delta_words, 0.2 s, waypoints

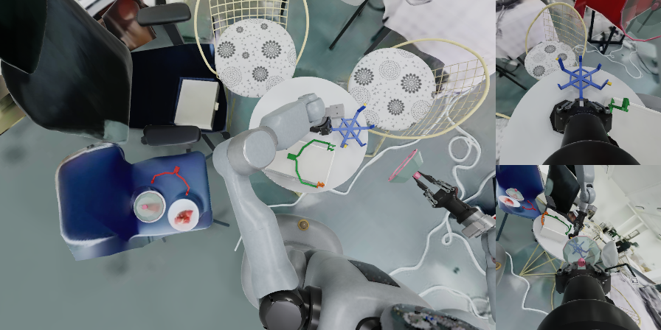R 593 942 77, -47 50 72, 40 -61 68, 24. L 338 1080 281, 49 87 2, 4 0 -100, 12. Camera 1141, 0 99 12, 100 0 0

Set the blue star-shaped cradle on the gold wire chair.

R right 0 close 24 L right 8 down 2 near 5 cw 1 close 12
